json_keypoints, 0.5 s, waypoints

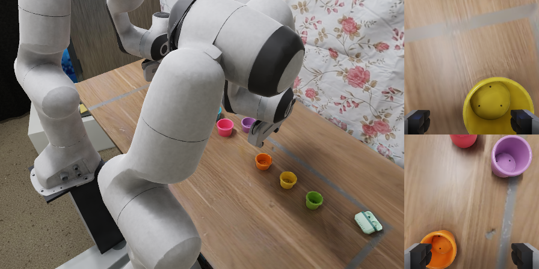R 522 -113 87, 3 0 -100, 99 15 3, 77. L 459 367 69, 1 0 -100, 96 -27 1, 78. Camera -117 -556 837, 45 55 -70, 78 -63 0
{"right": {"points": [518.6, -113.2, 206.8, 473.8, -120.3, 85.5, 570.1, -105.6, 88.2]}, "left": {"points": [458.2, 366.7, 188.5, 506.3, 353.8, 69.0, 412.2, 379.7, 68.1]}}

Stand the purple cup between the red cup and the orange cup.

{"right": {"points": [570.4, -1.8, 196.4, 522.7, -14.7, 76.6, 617.3, 10.7, 76.3]}, "left": {"points": [452.5, 355.6, 327.6, 499.3, 343.6, 207.3, 404.6, 368.8, 207.9]}}
